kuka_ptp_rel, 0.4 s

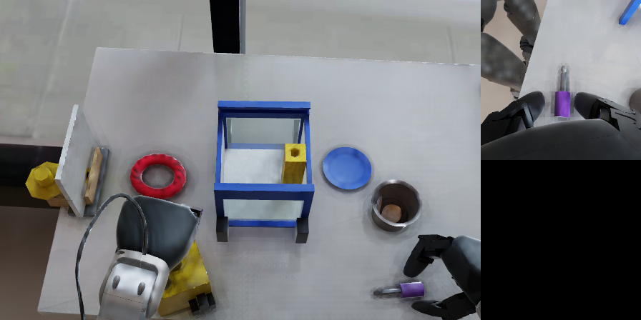R joints 9 -60 22 -1 -1 0 -5, 232 -217 30, -5 60 -80, 99 14 4, 31, tips -16 65 129, -17 103 122, -50 42 51. L joints -20 43 -54 -35 72 52 -40, 250 90 85, 9 6 -99, 90 -44 5, 43, tips -3 49 122, 0 103 125, 41 35 57. Camera 6 4 773, 49 1 -87, 1 -100 -1

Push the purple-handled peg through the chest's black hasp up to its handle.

R: PTP_REL {A1 -1.15, A2 -0.77, A3 -0.55, A4 1.91, A5 2.43, A6 1.31, A7 2.68}
R: GRIP(39.1)
R: SET_thumb({thumb_x -0.2, thumb_y -0.9, thumb_z 0.2})
R: SET_index({index_x -0.2, index_y 0.9, index_z 0.2})
L: GRIP(41.1)
